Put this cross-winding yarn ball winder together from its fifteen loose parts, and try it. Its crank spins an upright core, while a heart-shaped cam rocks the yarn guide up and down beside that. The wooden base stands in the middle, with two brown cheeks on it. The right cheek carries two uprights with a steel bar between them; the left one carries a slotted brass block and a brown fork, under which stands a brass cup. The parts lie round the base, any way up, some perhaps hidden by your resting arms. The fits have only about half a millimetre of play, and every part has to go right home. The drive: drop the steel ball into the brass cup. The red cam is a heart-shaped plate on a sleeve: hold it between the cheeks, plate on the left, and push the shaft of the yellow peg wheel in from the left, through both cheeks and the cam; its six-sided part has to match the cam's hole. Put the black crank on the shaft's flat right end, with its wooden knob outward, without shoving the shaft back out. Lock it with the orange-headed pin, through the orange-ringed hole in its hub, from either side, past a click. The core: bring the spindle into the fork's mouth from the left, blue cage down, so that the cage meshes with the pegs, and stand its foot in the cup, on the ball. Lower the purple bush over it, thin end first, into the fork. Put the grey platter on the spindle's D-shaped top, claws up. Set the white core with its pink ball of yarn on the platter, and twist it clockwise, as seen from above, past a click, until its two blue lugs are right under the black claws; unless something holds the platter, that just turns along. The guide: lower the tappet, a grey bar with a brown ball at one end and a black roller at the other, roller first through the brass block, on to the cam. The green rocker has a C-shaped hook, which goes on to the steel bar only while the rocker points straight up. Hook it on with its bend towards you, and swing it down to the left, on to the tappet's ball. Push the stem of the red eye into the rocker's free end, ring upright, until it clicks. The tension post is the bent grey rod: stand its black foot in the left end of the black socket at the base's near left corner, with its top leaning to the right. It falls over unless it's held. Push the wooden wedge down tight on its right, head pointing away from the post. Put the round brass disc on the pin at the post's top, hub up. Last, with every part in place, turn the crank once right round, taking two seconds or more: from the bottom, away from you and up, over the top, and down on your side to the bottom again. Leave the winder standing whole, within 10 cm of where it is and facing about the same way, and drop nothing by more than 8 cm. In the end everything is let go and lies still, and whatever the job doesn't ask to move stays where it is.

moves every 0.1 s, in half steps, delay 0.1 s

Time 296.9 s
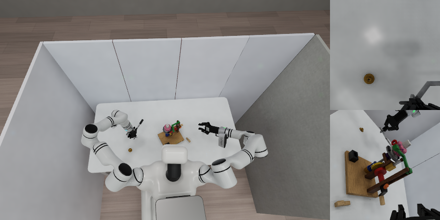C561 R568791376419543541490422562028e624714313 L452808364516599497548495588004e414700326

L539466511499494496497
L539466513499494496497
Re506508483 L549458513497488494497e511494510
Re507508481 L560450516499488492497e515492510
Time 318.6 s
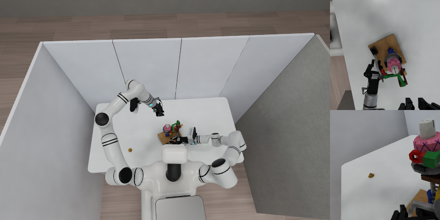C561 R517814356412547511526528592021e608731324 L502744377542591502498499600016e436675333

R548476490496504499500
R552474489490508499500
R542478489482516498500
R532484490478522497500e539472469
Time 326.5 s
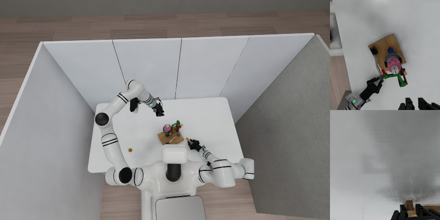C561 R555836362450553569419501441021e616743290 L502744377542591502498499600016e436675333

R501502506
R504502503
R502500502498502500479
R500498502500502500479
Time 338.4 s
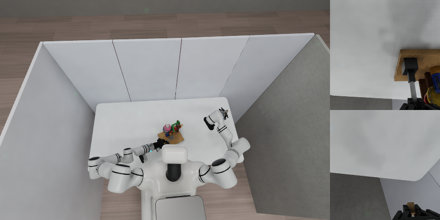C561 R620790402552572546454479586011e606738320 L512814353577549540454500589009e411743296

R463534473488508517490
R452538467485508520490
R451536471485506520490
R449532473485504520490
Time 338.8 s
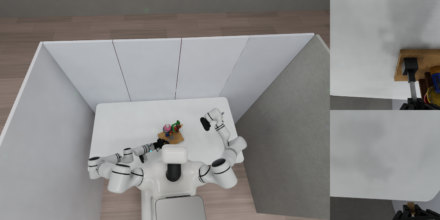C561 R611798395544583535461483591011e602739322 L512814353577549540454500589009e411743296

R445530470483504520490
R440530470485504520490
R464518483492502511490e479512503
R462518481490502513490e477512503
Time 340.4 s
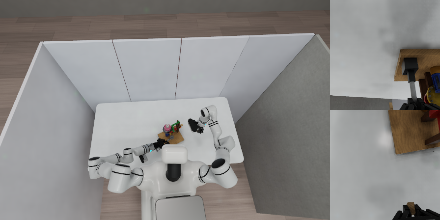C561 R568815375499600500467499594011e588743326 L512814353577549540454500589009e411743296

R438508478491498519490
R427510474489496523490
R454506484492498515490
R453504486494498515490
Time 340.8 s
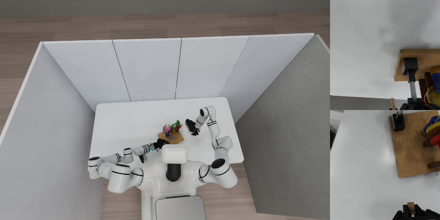C561 R557816371487599494466501594011e586744327 L512814353577549540454500589009e411743296

R438502480491494519490
R427504474491494523490
R452502485494498515490
R454502484494498515490
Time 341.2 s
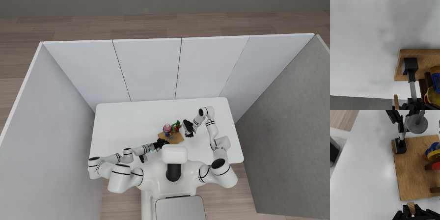C561 R545816366474596487463502593011e583745327 L512814353577549540454500589009e411743296

R438502480491494521490
R427502474491494523490
R453502486494498513490
R452502483494496515490
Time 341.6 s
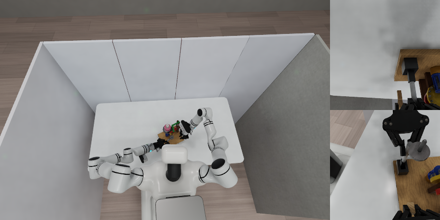C561 R534817362463591481459502591011e580746327 L512814353578549540454500589009e411743296

R444502482493496519490
R446502481492498517490
R457502486494498513490
R469500490497498510490
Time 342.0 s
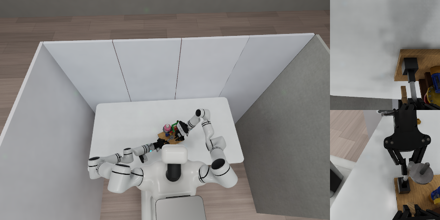C561 R525817359454586476457502590011e577746327 L512814353577549540454500589009e411743296

R475500493497498508490
R475500493497498508490
R477500493497500506490
R480500495497500506490
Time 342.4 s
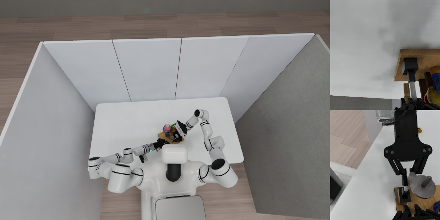C561 R520817356450582473455502590011e575746328 L512814353577549540454500589009e411743296

R480500495499498506490e505494507
R482500496499498506490e505494505
R494506497498498502490
R492504497
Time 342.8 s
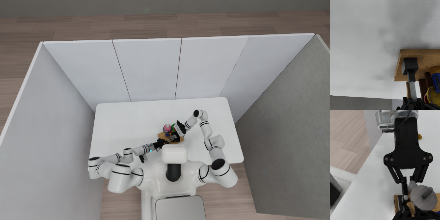C561 R517817355447580472454501589011e575745328 L512814353577549540454500589009e411743296

R492500501
R496500501
hold
hold
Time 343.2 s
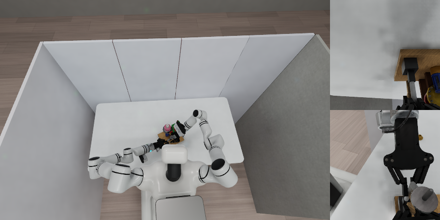C561 R516817355447580471454502589011e575745329 L512814353577549540454500589009e411743296

hold
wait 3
Re526490505
Re548472517
R514508502e552462521
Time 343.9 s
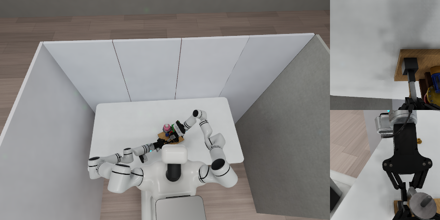C561 R514816355445578471454501589011e577744330 L512814353577549540454500589009e411743296

R514508502
R515508508
R512502518502508498490
R508502513500506500490
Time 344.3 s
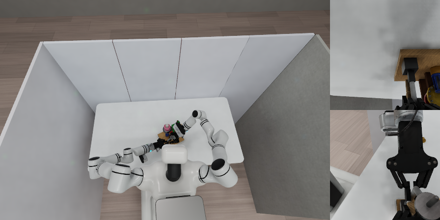C561 R515817354447579470452501588011e581740332 L512814353577549540454500589009e411743296

R511504510
R508504503
R504502503
hold
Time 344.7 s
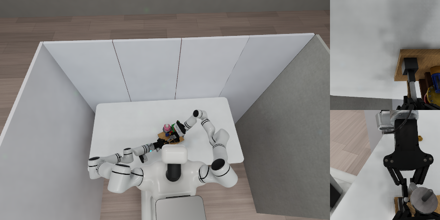C561 R516817355446579471454501589011e582739332 L512814353577549540454500589009e411743296

hold
hold
hold
hold
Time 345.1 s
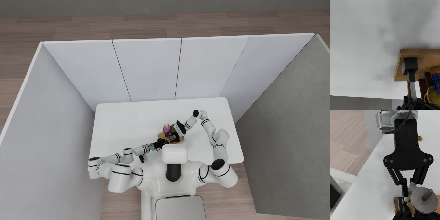C561 R516817355446579471454501589011e582739332 L512814353577549540454500589009e411743296

hold
R492504497
R487506492
R487504490
R493504493
R496506497
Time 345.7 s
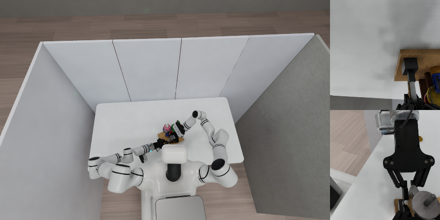C561 R514818355446579471454501589011e582740332 L512814353577549540454500589009e411743296

R498510498
R498514498
R496512497
R496510499
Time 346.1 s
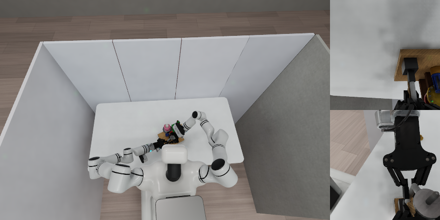C561 R514820355446579471454501589011e580740332 L512814353577549540454500589009e411743296

R496510499
R496510499
R496506501
hold
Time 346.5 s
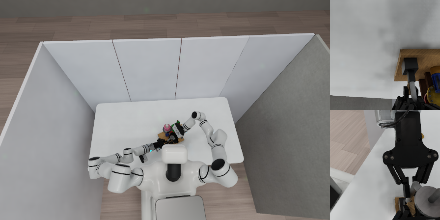C561 R514822355446579471454502589011e579740332 L512814353577549540454500589009e411743296

hold
hold
hold
R498504500
R498510500
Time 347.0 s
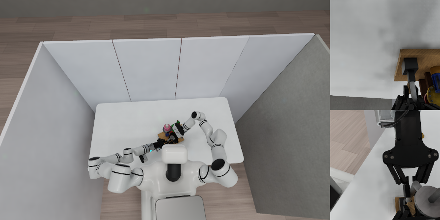C561 R514822354447579471454502589011e579740332 L512814353577549540454500589009e411743296

R498510500
R498510500
R498512500
R498512500
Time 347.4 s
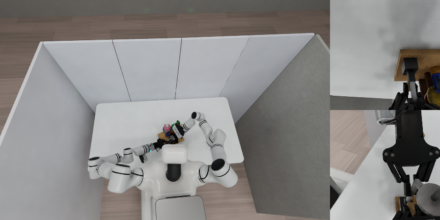C561 R514823354446579471454501589011e578740332 L512814353577549540454500589009e411743296

R498510500
R498508500
R498508500
R498506500
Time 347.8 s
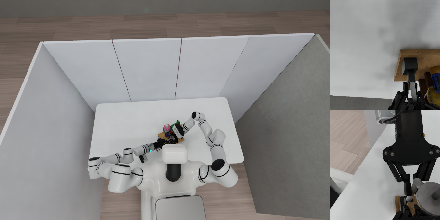C561 R514824354446579471454502589011e577740333 L512814353577549540454500589009e411743296

R498506500
R498506500
R498506500
R498506500
R498506500
R498506500
R498506500
R498506500
R498506500
R498508500 L500500500500500502514
R498510500 L500500500500500502514
R498508500502500502490 L502496498500500498511
R500506500 L508488499
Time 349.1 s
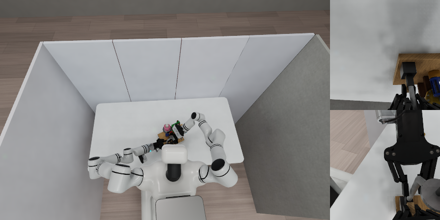C561 R514825354446579471454501589011e577740332 L511816353576551540454499589021e411742296

R500508500 L504494501
R498510500 L504494501
R500510500 L504496501
R500512500 L504496501
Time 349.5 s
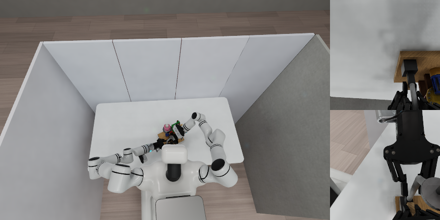C561 R514825354445578471454501589011e577741332 L511815353577550540454500589021e411743296

R500512500
R500512500
R500510500
R500510500
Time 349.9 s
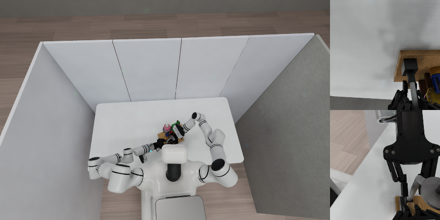C561 R514825354445578471454501589011e577741332 L512814353577550540454500589021e411743296

R500510500
R500510500
R500510500
R500510500
R500510500
R500510500
R500510500
R500510500
R500510500
R500506500500502500514
R500500500500500500514
R500500500500500500511
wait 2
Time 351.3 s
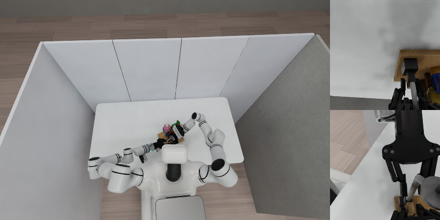C561 R513825355445578471454500589024e577741332 L512814353577549540454500589021e411742296

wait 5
R508488503 L489492494
R515476508 L477484489
R521470511 L464482485
R523470511 L460480483
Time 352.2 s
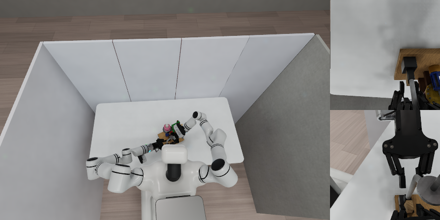C561 R515822355445578471454501589024e579740333 L509812352577549540454500589021e408740294

R526462516 L448482481499498506500
R530456518 L436484479497496510500
R518474513 L431500489493492519527
R505492505 L432514497492488527527
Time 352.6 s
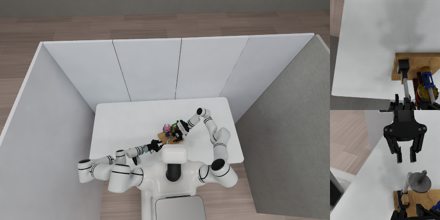C561 R521815358445578471454501589024e583737334 L497809348572556541451499587032e402732291

L432518499490486531516
L430518499488486533500
L456510500493494521500
L458510500493496521500
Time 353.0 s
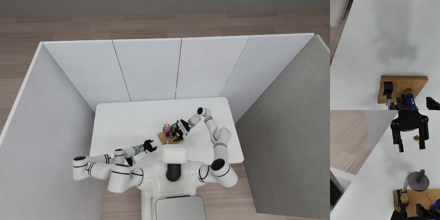C561 R521815358445578471454501589024e584737334 L486812348557570542445495583048e399725293

L437518500488490529500e498472532
L455510502493494521500e500480518
L455508502489496519500
L437516500482494526500
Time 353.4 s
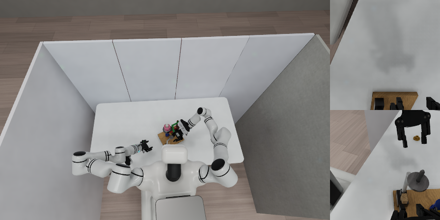C561 R521814358445578471454501589024e584737334 L476815347542583538441493581048e399719300

L453508508491498521500
L455506508489500521500
L437516500480498526500
L450508513491500519500e514474532
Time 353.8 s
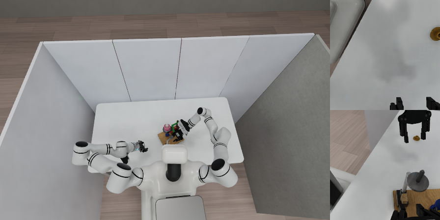C561 R521814358445578471454501589024e584737334 L466818346529591529441494580048e401712309

L450508513489500519500e516474530
L439516502479498521500
L449508515487500518500
L459504519492500515500
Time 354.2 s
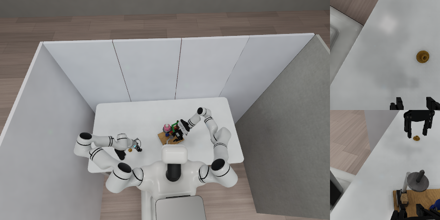C561 R521814358445578471454501589024e584737334 L456821347516597518442495581048e406706317

L459508505486500514500
L463508507488498513500
L468506510492498511500
L477506505493500507500
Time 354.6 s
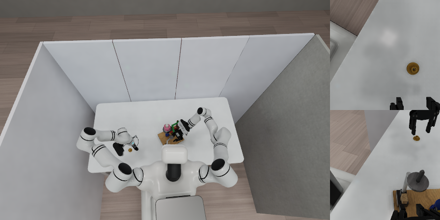C561 R521814358445578471454501589024e584737334 L448822347506599508442497581048e410702323

L481504504495500505500
L481504504495500505500
L482506502493500505500
L481504504495498505500
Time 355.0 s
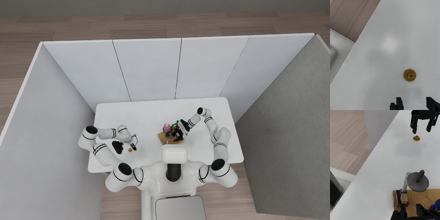C561 R521814358445578471454501589024e584737334 L445823347503600503442499582048e412702324

L481504504495500505500
L486504502495500505500
L490502503
L496502501
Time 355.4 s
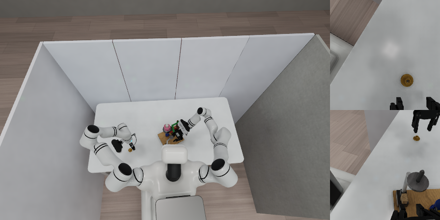C561 R521814358445578471454501589024e584737334 L443823348500600501442500582048e413703326

L496502501
hold
hold
hold
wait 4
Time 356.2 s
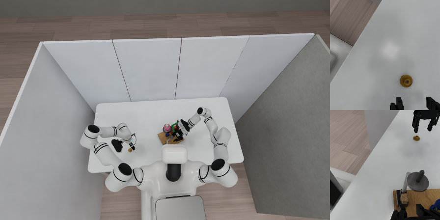C561 R521814358445578471454501589024e584737334 L442824348500600501442499582048e413702326

L498484498500492500500
L497470496500484500500
L492470497500476500500
L490476497500470500500
L489494494500468498500
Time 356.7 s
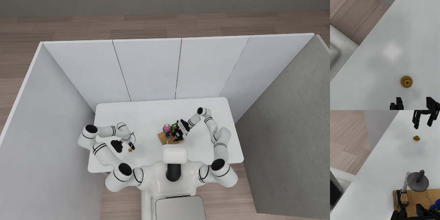C561 R521814358445578471454501589024e584737334 L441819347500600500429500570048e412700324

L489510494500468498500
L487526492500466500500
L489534492500466500500
L493534489500468498500
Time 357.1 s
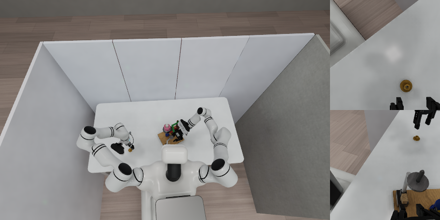C561 R521814358445578471454501589024e584737334 L439823345500600500414500550048e410702323

L493532491500472498500
L495536493498482500500
L496538497500490500500
L500532498500494498500
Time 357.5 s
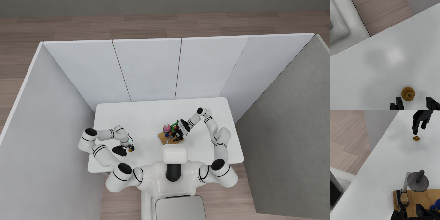C561 R521814358445578471454501589024e584737334 L437829344500600500408500538048e410706322

L501520496
L502516498
L502516500
L502516498
